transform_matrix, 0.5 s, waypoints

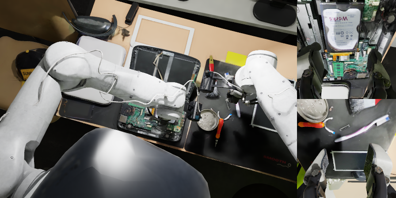R 473 -202 172, 0 0 -100, 99 17 0, 60. L 319 -20 73, -3 0 -100, -97 -22 3, 69. Camera 190 -8 1045, 16 7 -99, 41 -91 0
right matrix: -0.169 0.986 -0.004 0.473 0.986 0.169 -0.002 -0.202 -0.001 -0.005 -1.000 0.172; gripper: 0.060
left matrix: 0.221 -0.975 -0.029 0.319 -0.975 -0.222 0.001 -0.020 -0.008 0.028 -1.000 0.073; gripper: 0.069

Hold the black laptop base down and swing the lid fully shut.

right matrix: -0.169 0.986 -0.005 0.473 0.986 0.169 -0.001 -0.202 0.000 -0.005 -1.000 0.173
left matrix: 0.468 -0.873 -0.136 0.297 -0.884 -0.462 -0.072 0.032 -0.001 0.154 -0.988 0.091; gripper: 0.045
